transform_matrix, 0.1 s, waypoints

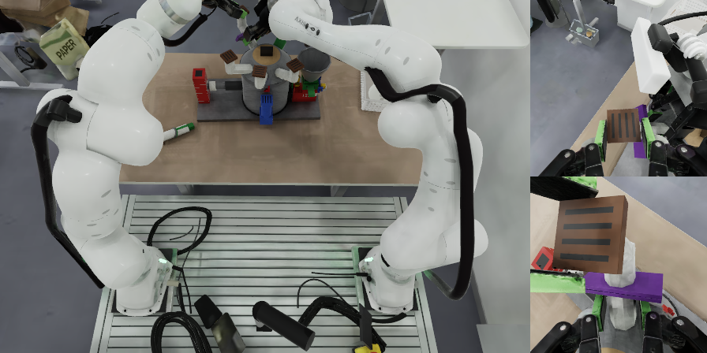R 685 57 225, 21 52 -83, 68 -69 -26, 34. L 720 94 308, 41 -59 -70, -82 -58 1, 38. Camera -192 25 1009, 43 -2 -91, 0 -100 2
right matrix: 0.705 0.676 0.212 0.685 0.507 -0.690 0.516 0.057 0.496 -0.256 -0.830 0.225; gripper: 0.034
left matrix: 0.409 -0.817 0.406 0.720 -0.569 -0.576 -0.587 0.094 0.713 0.009 -0.701 0.308; gripper: 0.038

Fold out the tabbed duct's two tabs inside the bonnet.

right matrix: 0.703 0.679 0.211 0.688 0.510 -0.689 0.516 0.060 0.495 -0.255 -0.830 0.228
left matrix: 0.408 -0.813 0.416 0.720 -0.572 -0.583 -0.578 0.094 0.712 -0.002 -0.702 0.308; gripper: 0.000
